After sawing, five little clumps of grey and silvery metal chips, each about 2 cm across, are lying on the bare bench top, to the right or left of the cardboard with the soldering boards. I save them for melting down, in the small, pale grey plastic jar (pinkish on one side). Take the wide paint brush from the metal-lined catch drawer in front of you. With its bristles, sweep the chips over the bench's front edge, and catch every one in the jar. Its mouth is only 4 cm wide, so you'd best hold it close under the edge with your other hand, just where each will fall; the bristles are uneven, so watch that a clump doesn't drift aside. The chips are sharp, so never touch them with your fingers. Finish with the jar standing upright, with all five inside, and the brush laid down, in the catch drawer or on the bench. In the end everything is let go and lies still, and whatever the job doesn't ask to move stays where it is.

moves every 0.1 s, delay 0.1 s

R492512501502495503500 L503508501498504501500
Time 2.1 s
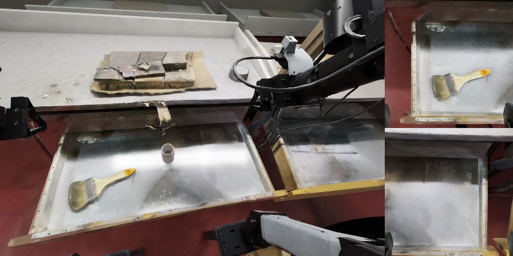C554 R557570321490589545598501520098 L422571291490589544598501521098

R484523503504490506500 L505515502497508501500
R472538501507482510500 L508525503495514502495
R462544500510476513500 L513530504494520504495
R454551497511470516500 L517536504492525505494
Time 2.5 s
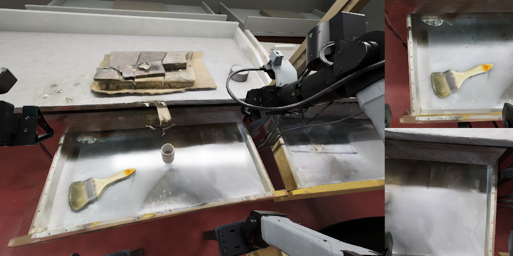C554 R553580325481586548596504529098 L423578291492592539599502514095

R449554495512467517500 L518539504492528505500
R447555493512466518500 L518541504492529505495
R447553490512466518500 L517542504492530505500
R451548488512467518500 L517544503491531505495
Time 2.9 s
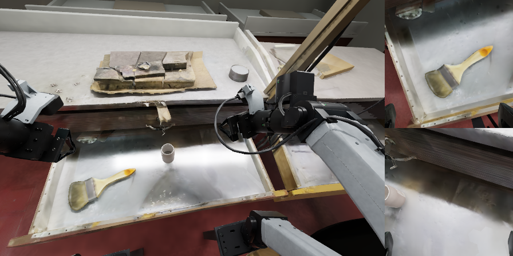C554 R540601327455574551582511556098 L429592292499595530599505488088

R453546486511468517500 L517546503490531505500
R457544485509470516500 L517546503490531506494
R459542483508472515500 L516546503491531506495
R463538482508474515500 L516546502491531505494
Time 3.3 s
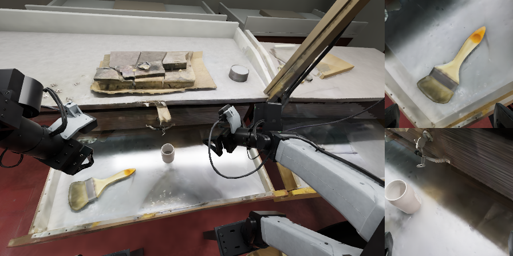C554 R528618326432558544561512579098 L435608293503598519591505458081

R465536481507475514500 L515547501491530505500
R468534479507476513500 L515548500490531505495
R469533479507477513500 L515548500490531505500
R470533478507478513500 L514546500491529505495
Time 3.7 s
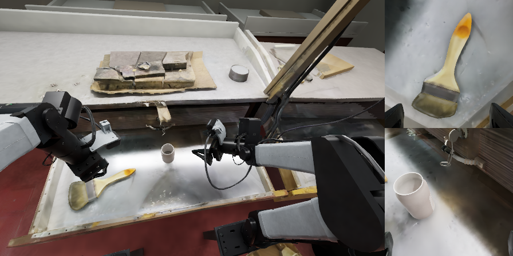C554 R518632325417545533540508591098 L440624294504600508574502432074

R471533477506478512500 L513545499492527505500
R474532476505479511500 L509538499494520503500
R475529478505480511500 L505533498496514502500
R483515486504486509500 L501519499498508501500
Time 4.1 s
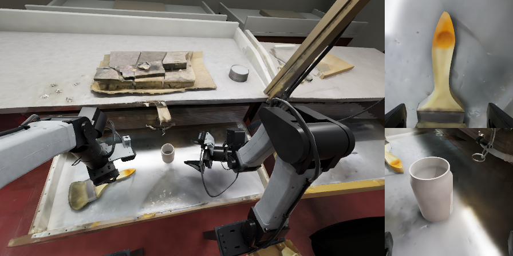C554 R510645320408533518520502598098 L444639294501600499555498417070

R490503493502491506500 L501509498499505501500
R495494498502495504500 L501503500500504501500
R496494500503496503500 L501502501
R496495500502496503500 L502501501
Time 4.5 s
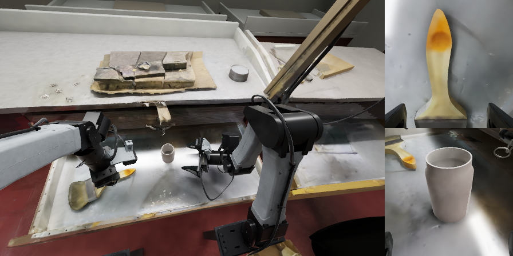C554 R507648317405530512514502599098 L444642294501600498552498415070

R496495500502496503500 L502501501
R497496499501497502500
R498499498
hold
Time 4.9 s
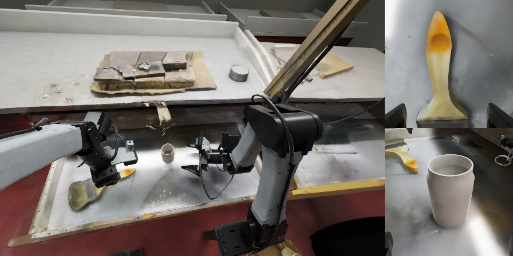C554 R506647317404527510511501599098 L444642294500600498551498414070

hold
hold
hold
hold
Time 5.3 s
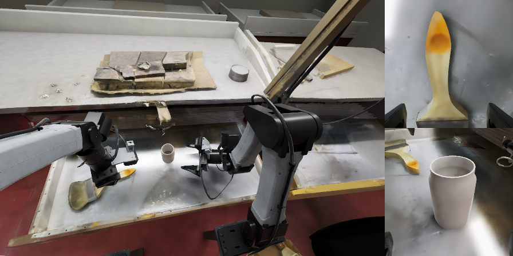C554 R506647317404527509510501600098 L444643294500600498550498414070

R490504501 L499510502
R480508503 L498520504500501500500
R472512504 L497529502499502500500
R471515507495504498500 L497531501498503500500
R474514508494506498500 L496528500
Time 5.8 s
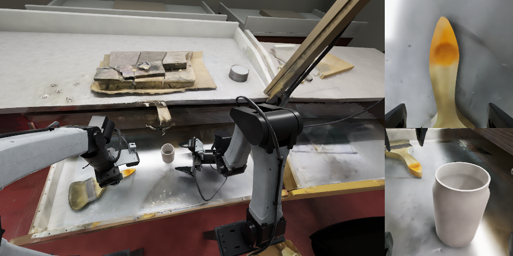C554 R499649316403525506505496600098 L444650296500600499549499413070

R477513509494507498500 L496524500
R482511510495507498500 L497519500
R485509510496506498500 L498517499500501500500
R492505509497506499500 L498510499
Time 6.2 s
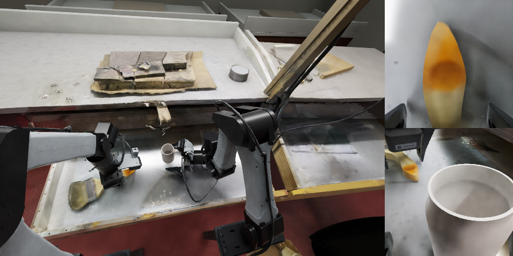C554 R490652317404526506506499600098 L444658296500600498546499411070

R497503508498505499500 L498504498
R500502507499505499500 L498502498
R501501506499504499500 L498502498
R501501505499504499500 L498502498
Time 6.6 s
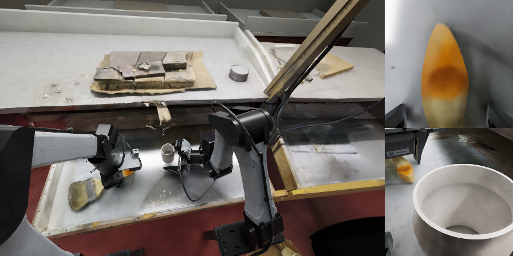C554 R488653318404526507508500600098 L444659296500600499546499411069

R501500505500503499500 L498502498
R501500504 L498502498
R501500503 L498502498
L498502498
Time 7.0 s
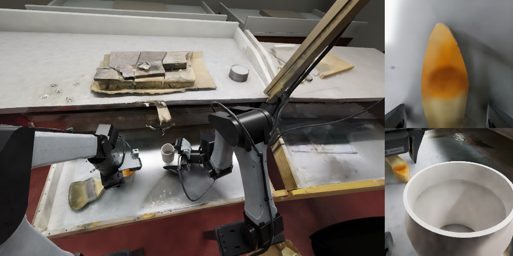C554 R489654319404527509510501599098 L444659296500600499545499411069

L498502498
L498502498
L498502498
L498502498
R500499500500500501460 L498502498499499499460
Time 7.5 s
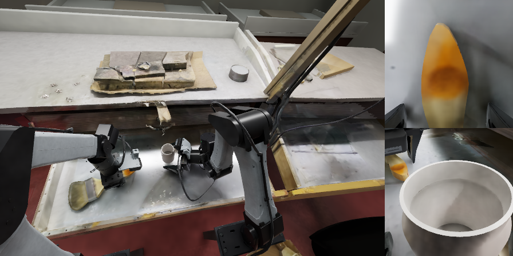C554 R489654319404528510511501599098 L444659296500600499545499411069

R500499500500500501460 L498502498499499499460
R500499500500500500460 L499502497498499499460
R500501499499500500460 L499502496498499499470
R500501499500500500460 L499502497499499499475
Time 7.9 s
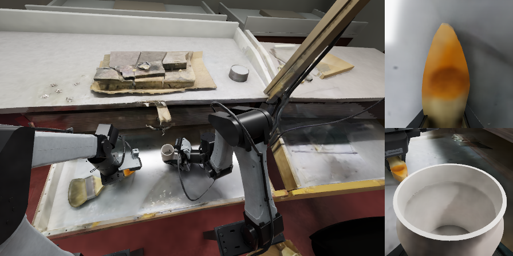C554 R489653319404527510511500599054 L444660297500600500545500411026

R500501499499500500460 L499502498499499499476
R500501499499500500460 L499502497499499499476
L499488497
L499475497
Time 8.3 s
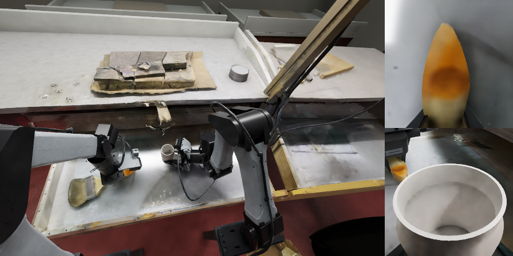C554 R489653319404527510511500599054 L444660297500600499545499411026

L496458506505494497490
L493443526517491496490
L488426542527485493490
L486418546531480491490
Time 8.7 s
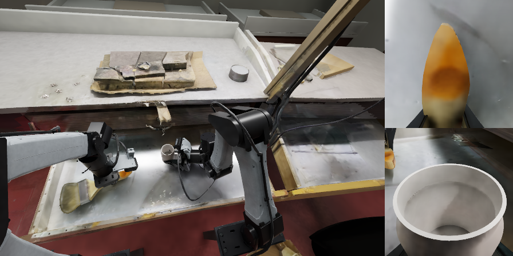C554 R488653319404527510511501599054 L442651294502600498550497413026

L484413546533477489490
L485411544534477488490
R500492499 L487415539531478488490
R499483498 L489419534528480488490
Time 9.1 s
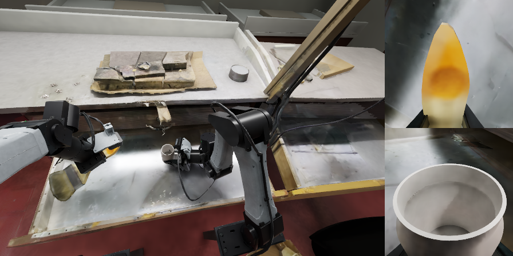C554 R488653319404527510511501599054 L436629305507595529568517429026

R499478498500501500490 L492431528524484489490
R498475498 L493441523520487491490
R497479501503501501490 L497455517515492494490
R498485501 L499463514512495497490
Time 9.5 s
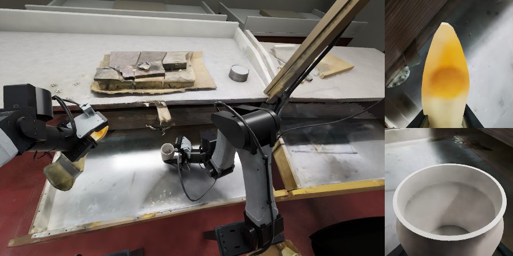C554 R488650318404528510511503599054 L433616311509588546580521444026

R499489501 L499469512511497498490
R499489500 L499469511510498499490
R499489500 L498470511510498500490
R499490501 L498470510510498500490
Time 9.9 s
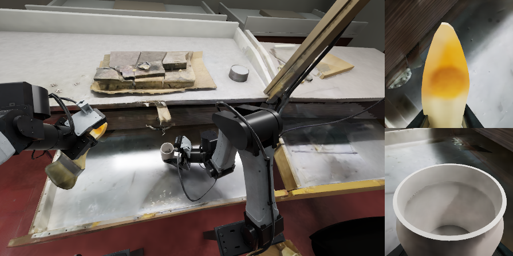C554 R488649318405528511512502599054 L433614312510587548582520447026

R499495501 L499475508508499500490
L499485505505499500490
L500495503
hold
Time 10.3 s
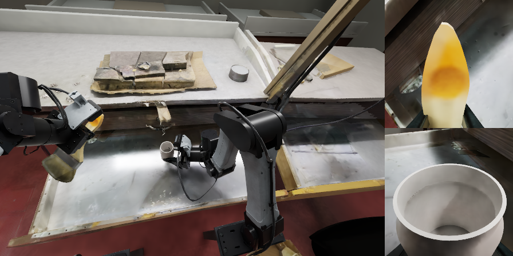C554 R488647319404527511512501599054 L432607314509583555583524449026

hold
hold
R497498496500502499490 L497491503503498499490
R493496492500504498490 L495482507506496498490
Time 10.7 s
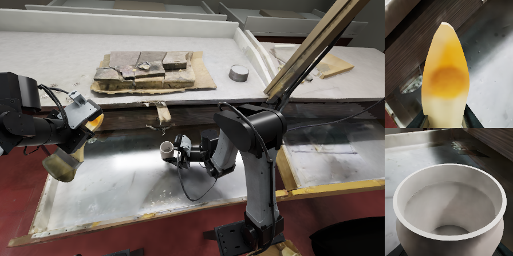C554 R488647318405527511512501599054 L432607314509583555583524450026

R486493486499509498490 L490464513512491495490
R482491485500514498490 L488451517517488493490
R475494487498519497490 L484437520521484490490
R471497492496523496490 L483431521523481487490
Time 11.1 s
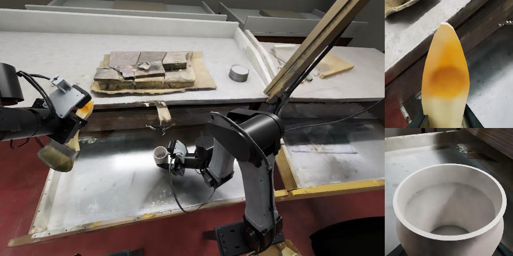C554 R482644310406529516516500599054 L428595319506573568588528462026

R459493505497527497490 L480431523525480485490
R451488516498529498490 L477435524526479484490
R440482532500531500490 L474446525526479483490
R434473543502531503490 L471455526526479482490
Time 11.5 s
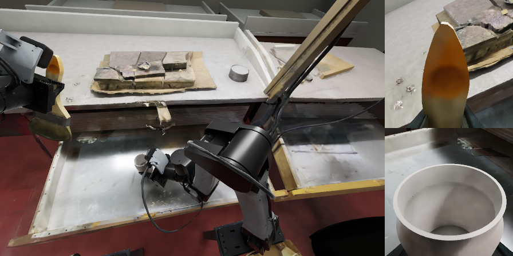C554 R466645304412537528531502595054 L421571329497546589596526490026

R432469546503530505490 L465468528525479482490
R432468544503529505490 L460483531523479481490
R434474540503528504490 L456504533520479480490
R436484536501528503490 L454516534518479480490
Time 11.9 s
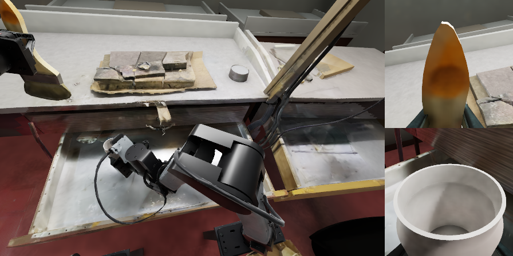C554 R441634314420535549553501585054 L412549339485508598598514514026

R443491532501526502490 L457528529515480481490
R447491530501525502490 L461535525513481481490
R458492530501521503490 L479547509507485485490
R466494529502518503490 L494556495501489488490
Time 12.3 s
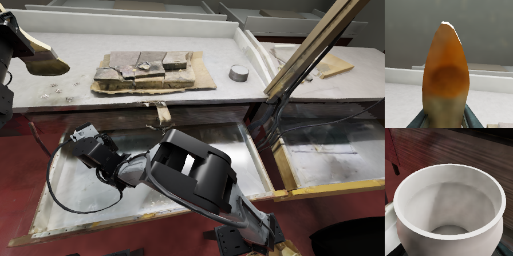C554 R419629321432535565569500572054 L400546347468485593595494532026

R480501532501514502490 L508559487496494491490
R489507534501510501490 L513552483495496494490
R496510525501506501490 L510531485497496497490
R499512518501504500490 L506515489499497499490
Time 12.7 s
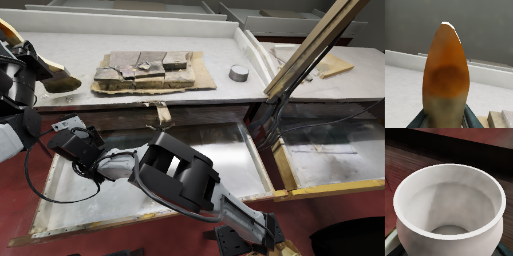C554 R411625326439533572576501565054 L401561344462487592592487536026

R501513514500504499490 L503510494499497499490
R500512512500503499490 L502514496497498499490
R500511511500503500490 L502515497497498498490
R500512511500503500490 L502515497496498498490
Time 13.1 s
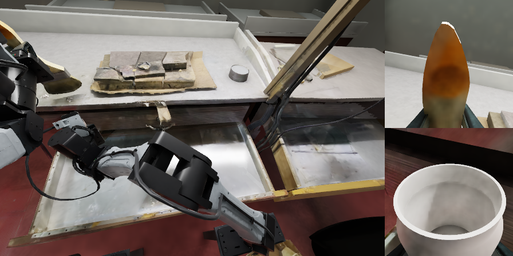C554 R411626328439533572577501564054 L402560343461486591592487537026

R502511509 L502512498497499499490
R502506507 L501507498
R500499503 L500504499
R498496501
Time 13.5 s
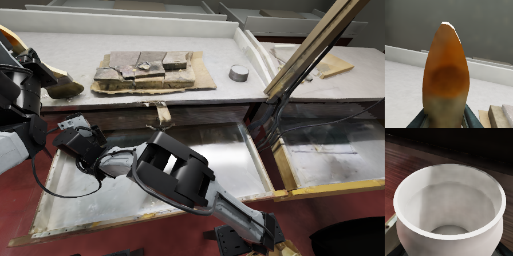C554 R412629330441534574578501562054 L402563342460488591591486539026

R499497500
hold
hold
hold
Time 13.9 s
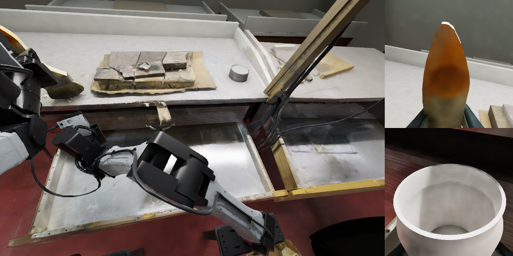C554 R411628331441533574579501562054 L402563342460489591591486539026

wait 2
R500502503 L502506498
R500502508 L504511495
R499501507 L506513491
R499501506 L507515488
R498501502 L509515485
